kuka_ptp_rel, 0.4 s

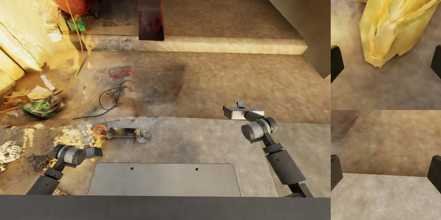R joints 111 -91 73 76 -10 -52 -158, 614 -387 223, 72 0 -70, 0 -100 0, 86. L joints -74 -92 102 -97 10 70 -24, 384 421 53, 22 4 -97, 19 -98 0, 86. Torso joints 61. Base. Camera 150 -2 895, 56 0 -83, 1 -100 0

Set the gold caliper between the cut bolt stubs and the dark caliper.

L: PTP_REL {A1 -5.90, A2 0.46, A3 -0.39, A4 11.15, A5 -2.76, A6 -1.94, A7 0.09}
SET_base({forward 0.2, left -0.1, turn_left -0.06})
